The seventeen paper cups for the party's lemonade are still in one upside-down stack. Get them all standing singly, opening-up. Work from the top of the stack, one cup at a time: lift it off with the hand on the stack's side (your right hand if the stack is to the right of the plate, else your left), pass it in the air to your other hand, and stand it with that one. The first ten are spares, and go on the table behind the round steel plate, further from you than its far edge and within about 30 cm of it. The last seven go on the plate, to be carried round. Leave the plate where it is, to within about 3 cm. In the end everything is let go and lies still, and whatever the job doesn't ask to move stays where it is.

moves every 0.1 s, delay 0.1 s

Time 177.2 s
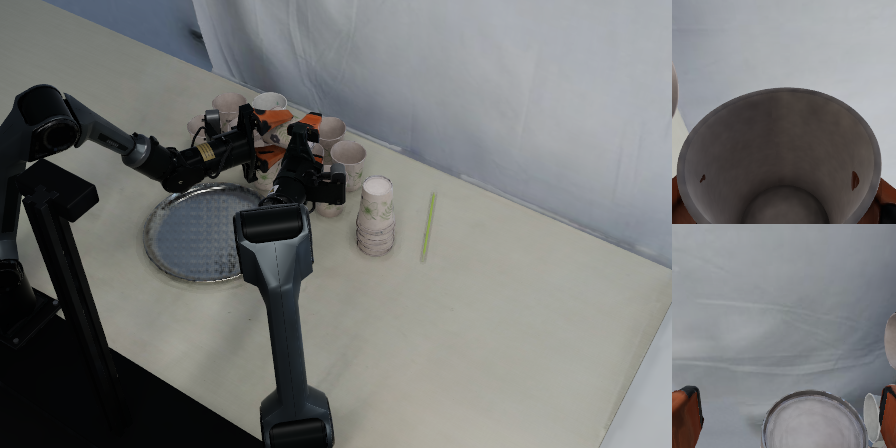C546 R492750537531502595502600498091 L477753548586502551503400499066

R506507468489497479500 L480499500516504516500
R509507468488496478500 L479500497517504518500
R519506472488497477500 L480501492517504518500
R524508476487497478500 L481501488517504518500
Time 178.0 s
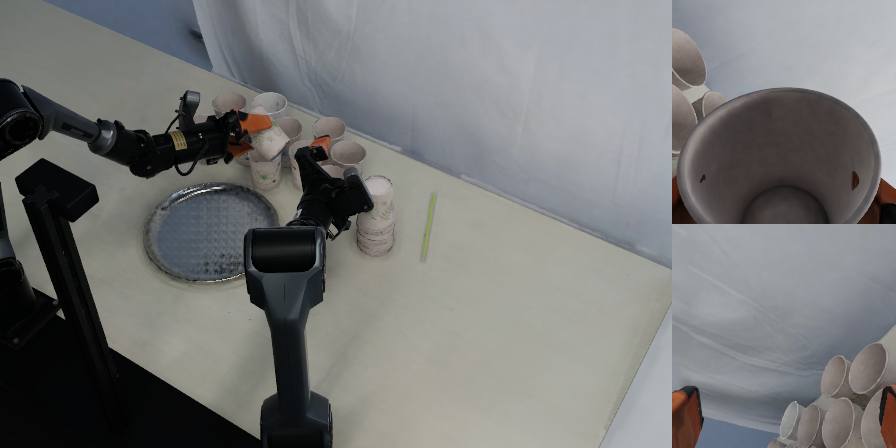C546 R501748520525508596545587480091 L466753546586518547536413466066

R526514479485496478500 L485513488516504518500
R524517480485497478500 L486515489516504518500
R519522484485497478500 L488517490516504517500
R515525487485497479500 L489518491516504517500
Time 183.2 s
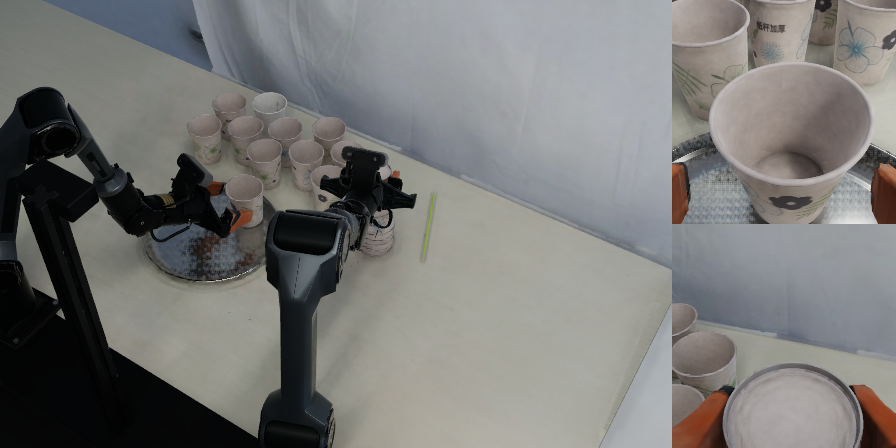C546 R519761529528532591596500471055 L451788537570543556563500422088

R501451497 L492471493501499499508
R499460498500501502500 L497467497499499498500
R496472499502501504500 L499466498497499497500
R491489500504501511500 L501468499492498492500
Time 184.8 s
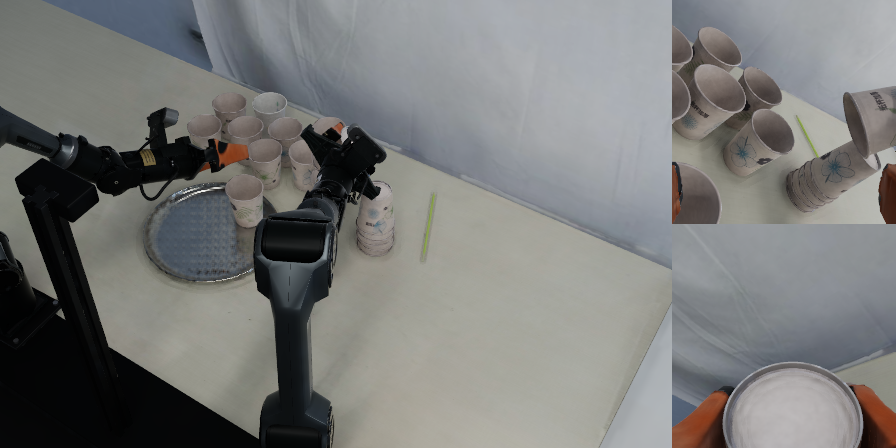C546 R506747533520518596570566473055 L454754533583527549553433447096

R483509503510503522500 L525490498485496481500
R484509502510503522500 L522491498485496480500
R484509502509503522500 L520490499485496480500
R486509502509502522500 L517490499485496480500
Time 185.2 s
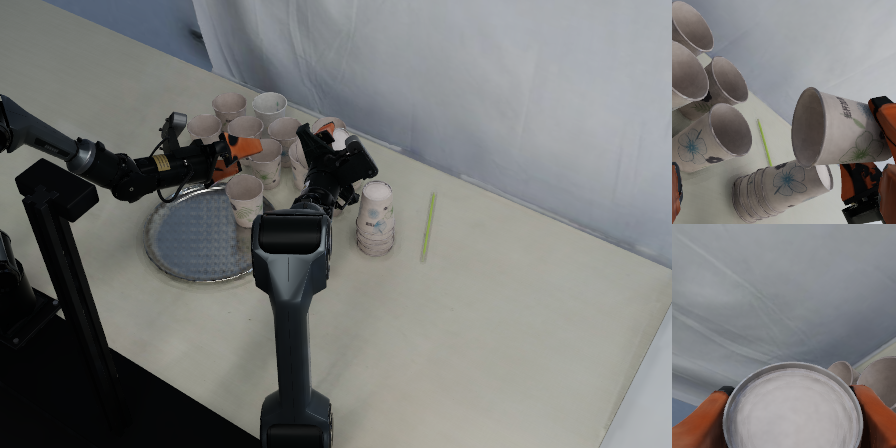C546 R500749535520511597550584480055 L461754531585519548540416463096

R488508501509502520500 L516490499486496481500
R492506499506502514500 L511491500490497486500
R493506499506502515500 L510491501490497486500
R492506499507502517500 L510491501489497484500
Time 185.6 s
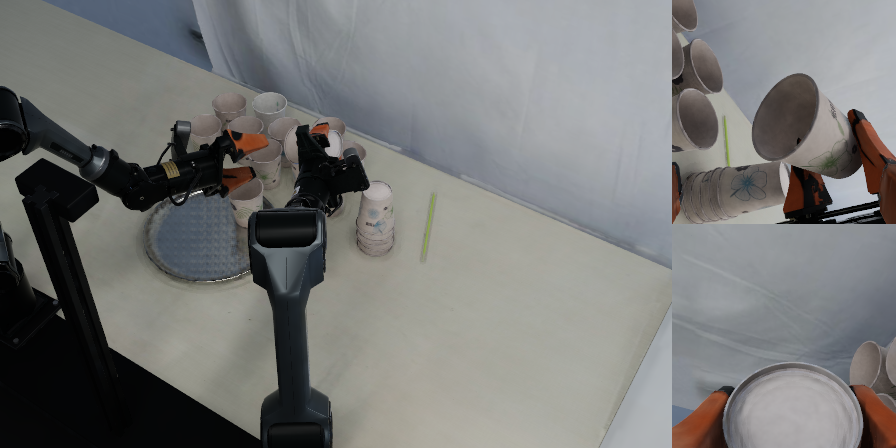C546 R497750536520506598531594487055 L465754530586512549526406478096

R494506499505502513500 L508491500492497487500
R495505499506502514500 L508491500491497486500
R494505499507502516500 L508491501489497485500
R494505499507502516500 L508492501489497485500
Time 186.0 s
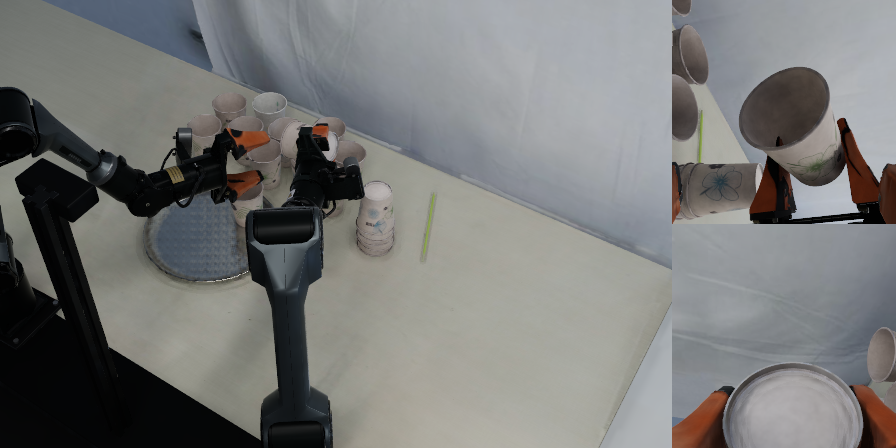C546 R495751537522503598515599494055 L467754530586507551514402489096

R494505499506502514500 L508492501490497486500
R496503499504502508500 L506492501495498491500
R497502498502501504500 L504492501498498495500
R498501498 L503492501500499497500
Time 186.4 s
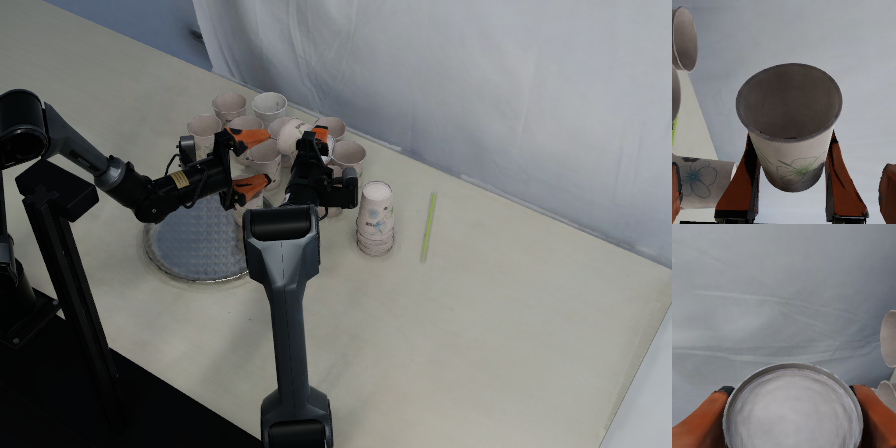C546 R494752537524500597501600500055 L469754530585502553502400501096

L503493501
R499501499 L503493501
R499501499 L503493501
R499502499 L502494501
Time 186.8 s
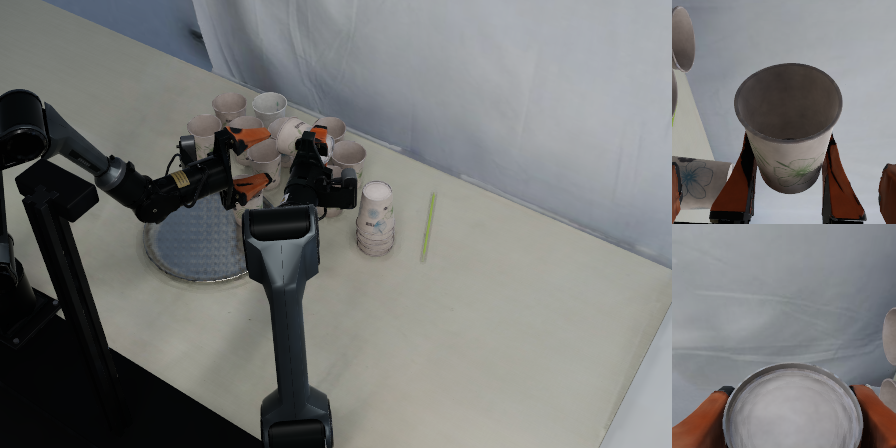C546 R494752537524499597500600501055 L469753530585502553501400501096

R499502499 L501496500
R500502499
R500502499
hold
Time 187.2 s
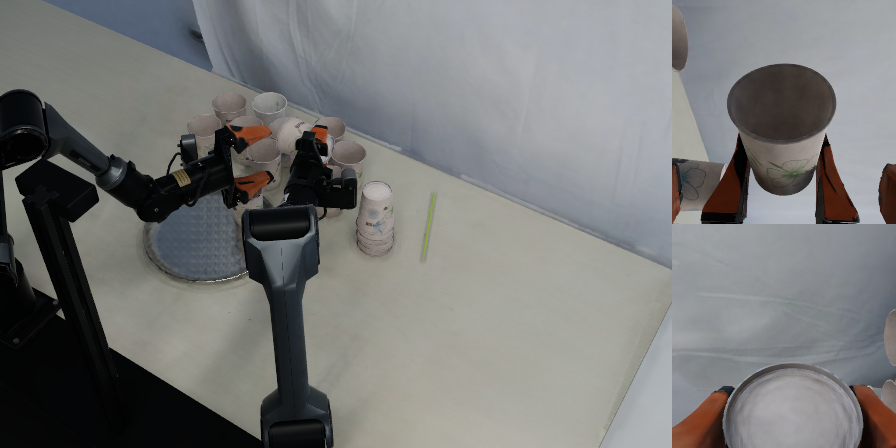C546 R494752537524499597500600501055 L470752530585501553500400501096

hold
hold
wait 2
L506500504
L511500508
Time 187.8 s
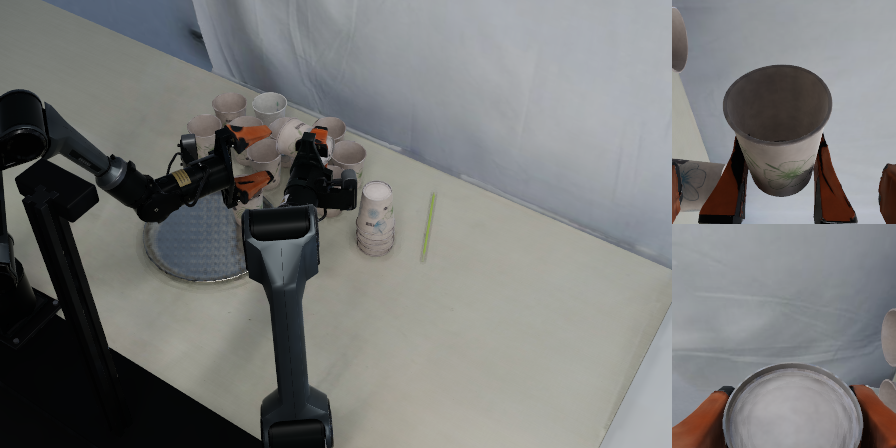C546 R494752537524499597500600501055 L470752530585501553500400500096

L522502516
L529505522
L524507520
L523508517500500503500
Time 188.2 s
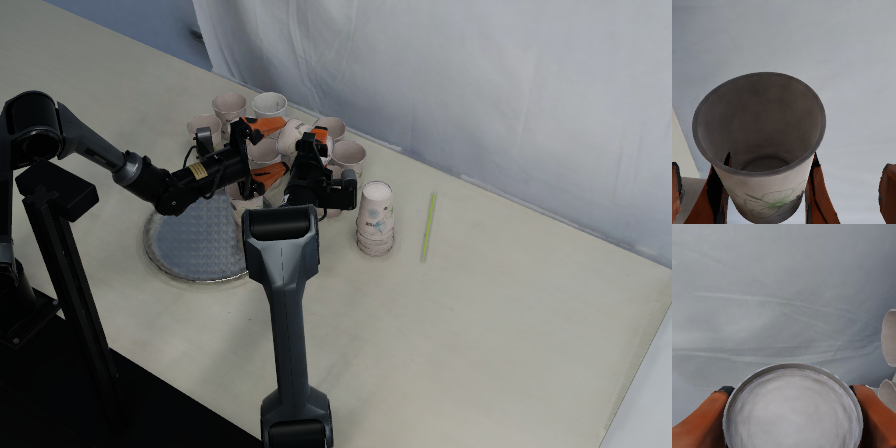C546 R494752537524499597500600500055 L477750535584498554498400500096

L523508516500500503500
L520507514500501503486
L514507511500501503486
L507507507500501503472
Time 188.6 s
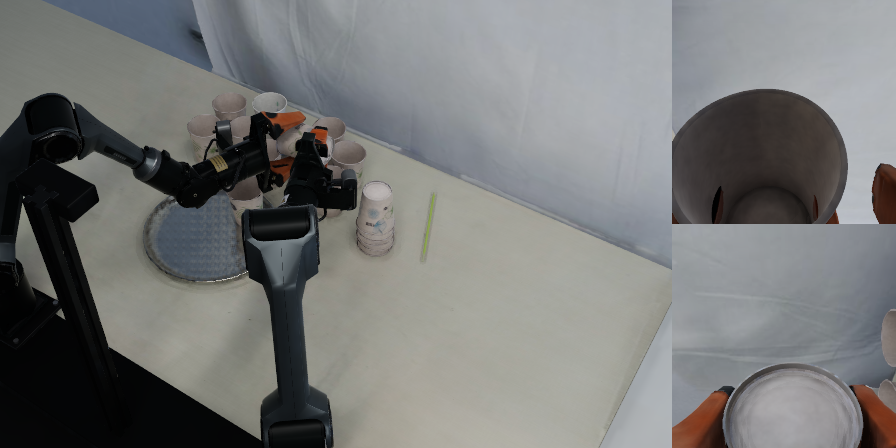C546 R494752537524499597500600501055 L485751539584498554498400499086

L503506504500500502478
L500503503500500502489
L500500503500500501495
L500500503500500501495
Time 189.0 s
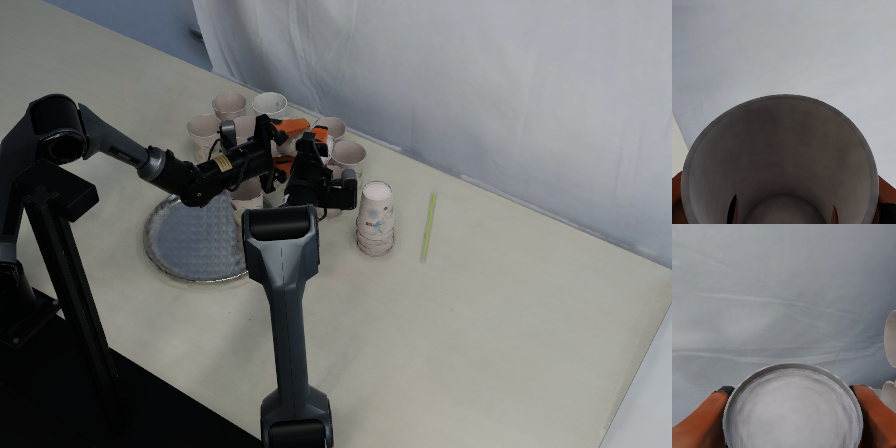C546 R494752537525499597501600501055 L486752540585500553500400500066

L500500502500500501495
R499501500499500500537 L499500503500500501505
R499501499499500500537 L499500503
R499501492498500498524 L494501504502501502500
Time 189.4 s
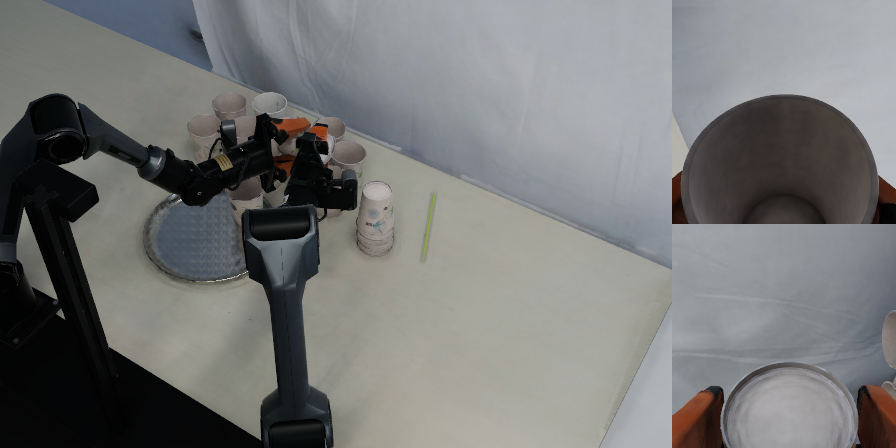C546 R494752537525499597500600500077 L486752541584500554500400500066

R500500485498499496505 L489501505503501504500
R502498477496499489500 L477502507508502509500
R503496473494498484500 L467504509511503514500
R507495471493497480500 L460506507514503517500
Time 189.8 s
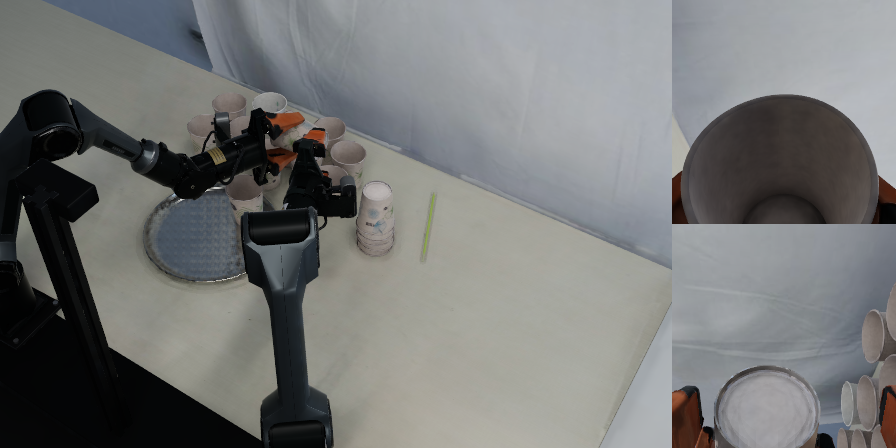C546 R493754531523504597507600495091 L481751544585501553505400494066

R511495472492497479500 L458506504514504518500
R517496475491497479500 L457507500515504519500
R521497479491498479500 L457507499514504519500
R525497481491498478500 L457509498515504519500
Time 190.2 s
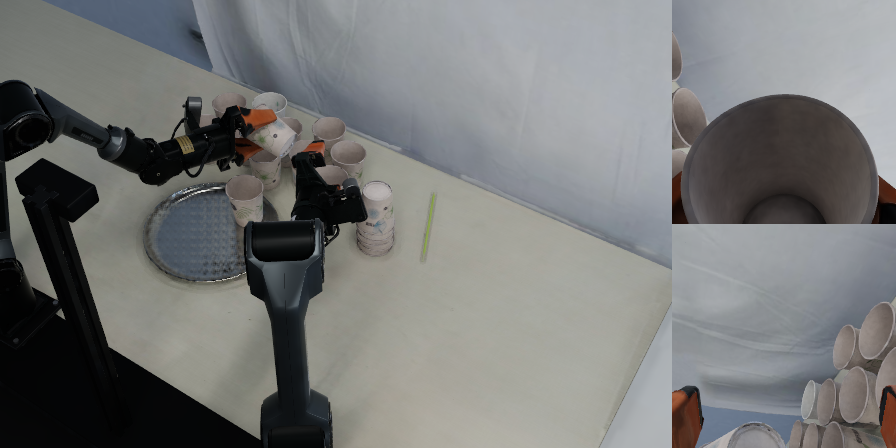C546 R497753522520509598530594486091 L467751547586509551523406477066

R526498482491497478500 L457510498514504519500
R526498483490497478500 L460515497514504519500
R526498483490497478500 L462519497514504519500
R523504485490497478500 L468522497514504519500
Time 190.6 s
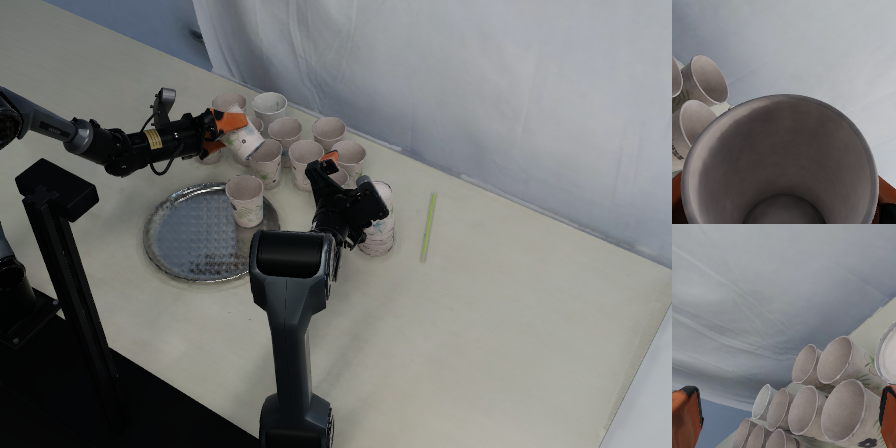C546 R506753516520515597552582477091 L454752547585517550540418460066

R521510486490497479500 L472523497514504519500
R516515490490497479500 L478523497514504519500
R512516492491497479500 L481523497514504519500
R508515495491497478500 L484521497514504518500
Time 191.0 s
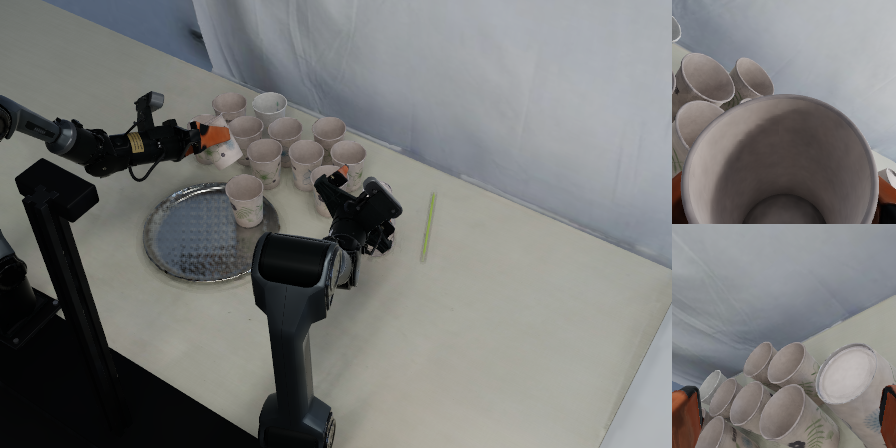C546 R512757512520522596570565471091 L445758548583526550553436445066

R506517497490497478500 L486520497514504518500
R505516499490497479500 L488518497514504518500
R505514499490498480500 L489516496513503518500
R504510499493499487500 L492513497508502513500
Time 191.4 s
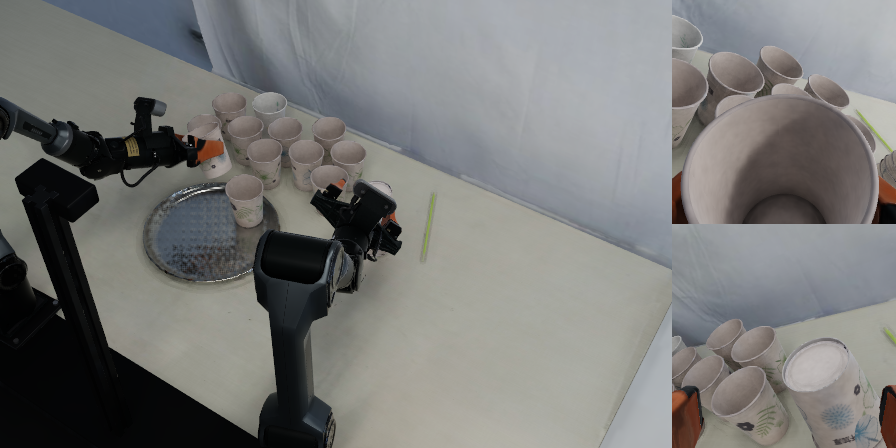C546 R513762510521527594586541469091 L442762548580533550561459432066

R503508500493499486500 L493512497508501512500
R502508501493499484500 L494512496510502513500
R502506501494499488500 L495510496507501511500
R502504502494499487500 L495510496508501512500
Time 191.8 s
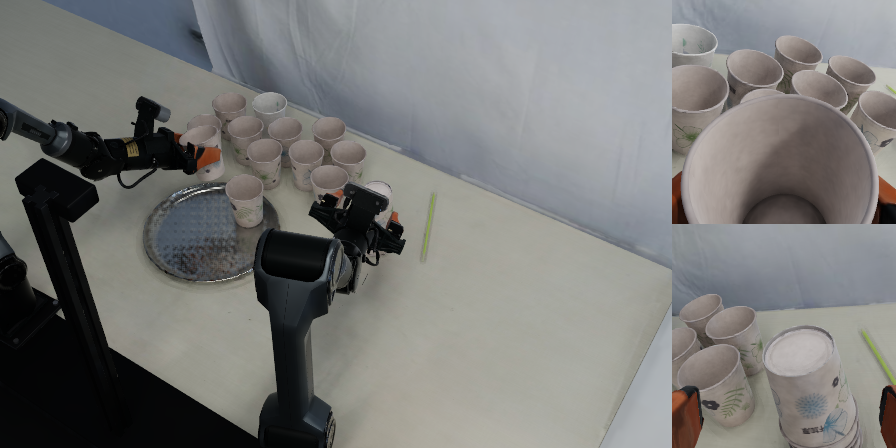C546 R513765510524531592592523468091 L440765548576538553563477426066

R502504502493499485500 L496511496509502513500
R503503503494499484500 L497511496509502513500
R503502504495499487500 L498510496508502511500
R503500504498500493500 L498508496504501507500
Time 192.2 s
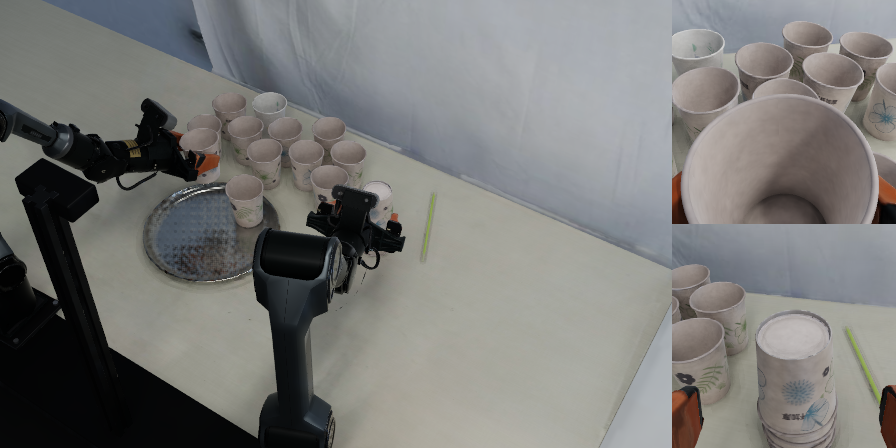C546 R513768509527535590595504470091 L439767548572542556563495423066

R502497504500500497500 L498506496501500503500
R502496504 L499506496
R502496504 L499506495497499500500
R502496504 L499506495497499500500
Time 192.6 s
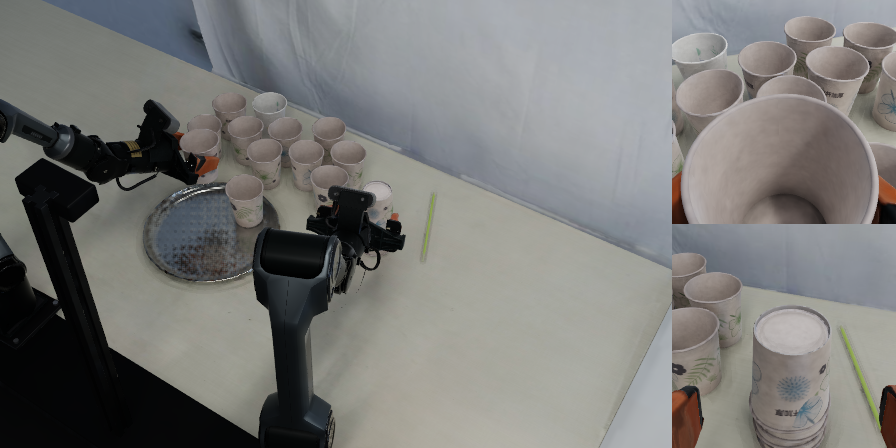C546 R514768509528536589596499471091 L439767548570542557562501422066

R502496504 L499506495497499500500
R501496503 L499506496
R501497502 L498505497
L499503499
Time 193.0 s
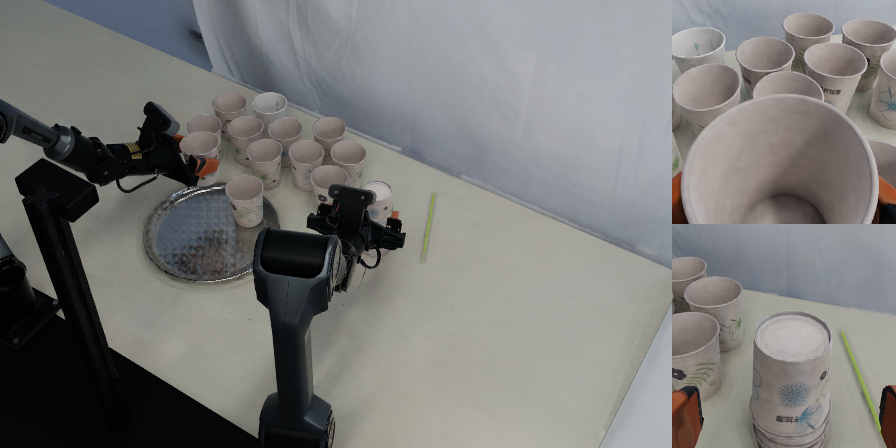C546 R514768510528535589596499471091 L439768547570543557563500422066

hold
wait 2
R502501506 L501507501
R504502512 L501514502501500499500
R508505523 L502526503
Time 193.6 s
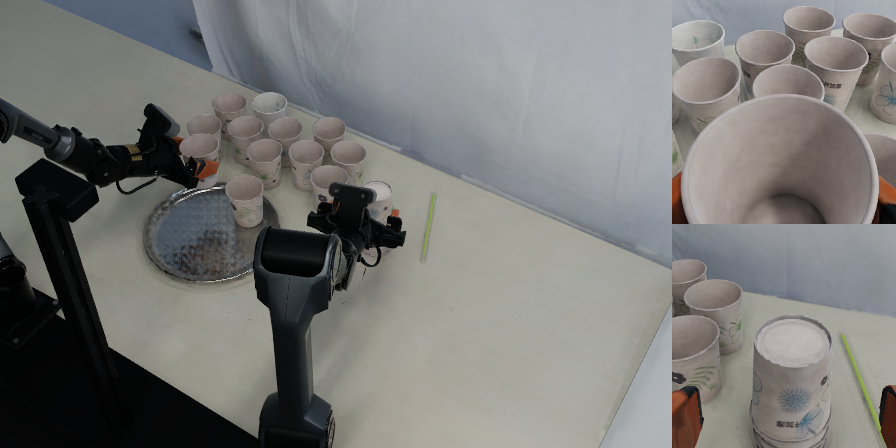C546 R514768511528535590596499471091 L439770547570544556563500422066

R511507530 L503534504503500497500
R511507526 L503529505504500496500
R510508525 L502527505504500496500
R510509525 L502527504504500496500
